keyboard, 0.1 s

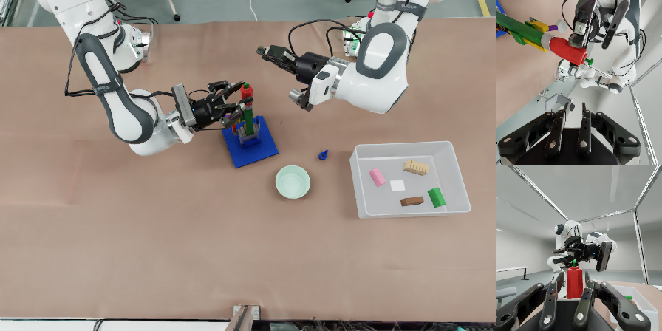R -31 681 463, 91 -25 33, 34 0 -94, 46. L 20 628 552, -82 17 55, -38 -87 -31, 28. Camera 1022, -3 94 35, 100 4 0

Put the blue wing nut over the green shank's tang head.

R> a2 f1 s1 x1 L> d4 f9 i1 l3
